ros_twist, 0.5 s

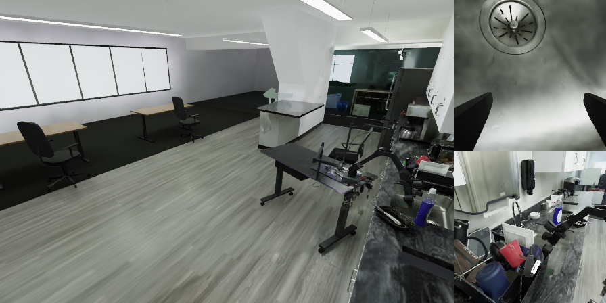R 471 -149 100, 39 -22 -90, -14 -97 18, 85. Camera 208 -2235 1180, -56 73 -38, 79 61 0

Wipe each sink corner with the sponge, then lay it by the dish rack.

twist: {linear: {x: -0.093, y: 0.257, z: -0.087}, angular: {x: 0.29, y: 0.13, z: 0.24}}
gripper: {position: 0.086}
